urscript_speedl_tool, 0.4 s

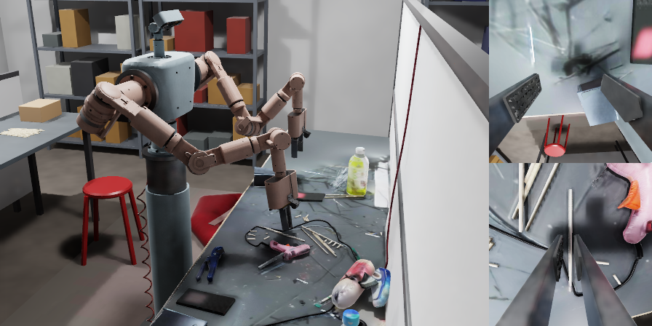R 150 821 1607, 14 98 -10, -58 0 -81, 14. L 235 729 2143, 3 100 0, -36 1 -93, 82. Camera 861, 0 34 94, 100 0 0

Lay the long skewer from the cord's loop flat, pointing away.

speedl(in_tool([0.003, -0.002, 0.002, 0.00, 0.00, 0.00]), a=5) # right
rq_move(212) # right
speedl(in_tool([0.000, 0.000, 0.000, 0.00, 0.00, 0.00]), a=5) # left
rq_move(1) # left
